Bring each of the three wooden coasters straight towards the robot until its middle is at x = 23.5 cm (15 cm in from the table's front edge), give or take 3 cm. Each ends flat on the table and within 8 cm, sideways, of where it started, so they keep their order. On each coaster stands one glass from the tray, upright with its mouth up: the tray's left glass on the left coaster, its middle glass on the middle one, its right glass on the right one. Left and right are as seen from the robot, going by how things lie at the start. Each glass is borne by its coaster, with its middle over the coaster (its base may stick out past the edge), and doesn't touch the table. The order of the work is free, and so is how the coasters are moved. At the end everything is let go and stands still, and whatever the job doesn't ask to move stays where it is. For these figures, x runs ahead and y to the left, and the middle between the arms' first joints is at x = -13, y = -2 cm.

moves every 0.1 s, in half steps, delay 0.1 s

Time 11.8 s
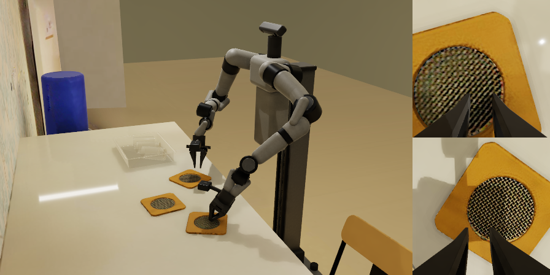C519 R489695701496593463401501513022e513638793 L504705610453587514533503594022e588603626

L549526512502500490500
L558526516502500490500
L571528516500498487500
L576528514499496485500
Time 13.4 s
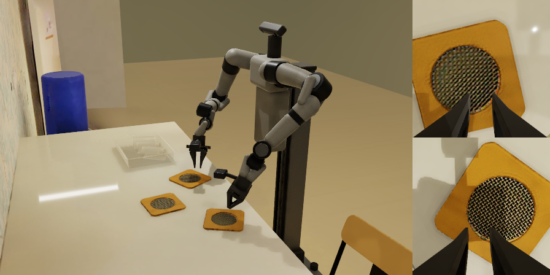C519 R489695701496593463401501513022e513638793 L520694614460591514533500594022e594584626

L503506499
L501510503
L500500500500500500500
L500500500
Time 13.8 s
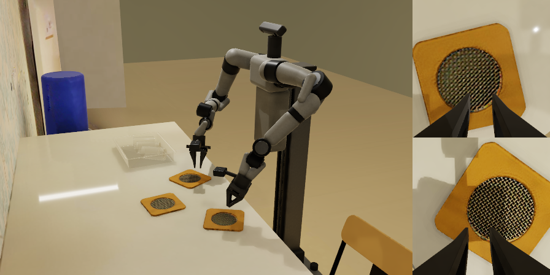C519 R489695701496593463401501513022e513637793 L520693614460591513533501594022e595583626

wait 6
R497490501502494501500 L485502507
R495480502501490503500 L470504512500504500500
R492466505503482503500 L447504523500506500500
R491460507505478504500 L430502527499508502500
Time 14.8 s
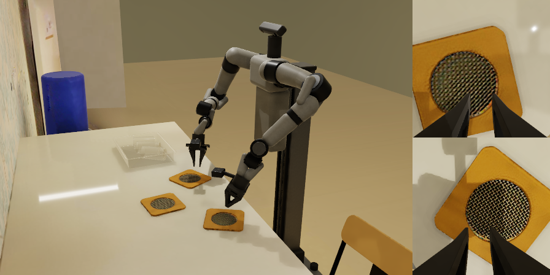C519 R488692701496593464400499508022e510634793 L518695617462591514534500594022e593586626

R486450503504476506500 L425502534501510503500
R480454507504476506500e454416508 L425500534502510501500
R482462514505476504500e460412509 L426500532502510501500
R476468519507476505500 L425500534503510503500
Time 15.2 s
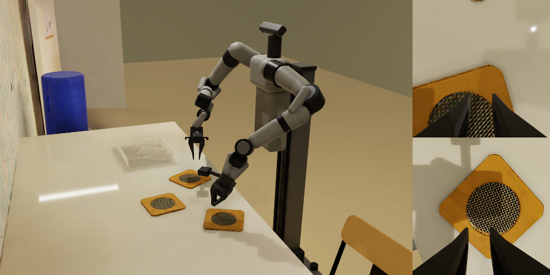C519 R487684701500594466401497490022e502621795 L505696622463591516540500592022e589595625

R480478514505484504500 L448498525504506501500
R475488521504484506540 L448498525502506501500
R468496533506480507540 L437500525500508500500
R460500543509478505540 L423498533502510501500
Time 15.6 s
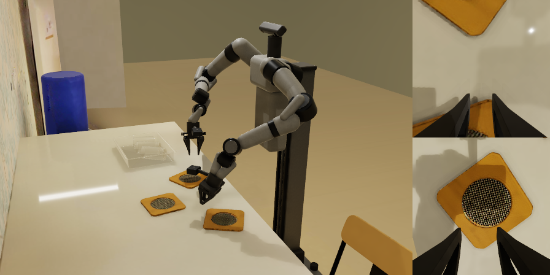C519 R484680704503595469403495476047e499609797 L494698627463591518544500590022e583603626

R466496528504484506522 L442496529504506501500
R470498529505484504510 L444494524501506503500
R469504537507478503500 L440500524500508500500
R456504548509476505500 L428500533502510501500
